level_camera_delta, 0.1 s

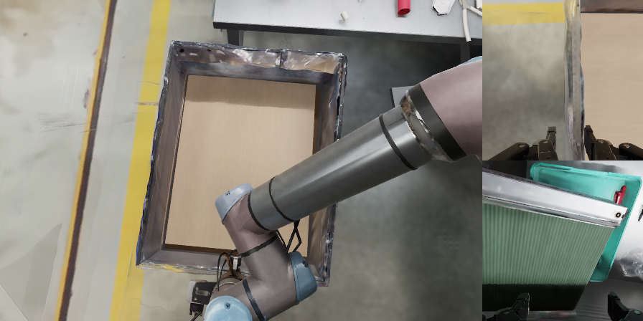R 968 380 672, -6 87 48, -99 0 -11, 88. L -29 805 -181, 0 100 0, 11 0 99, 34. Camera 793, -1 99 15, 100 1 0

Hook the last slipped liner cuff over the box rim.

L501480502500500500506
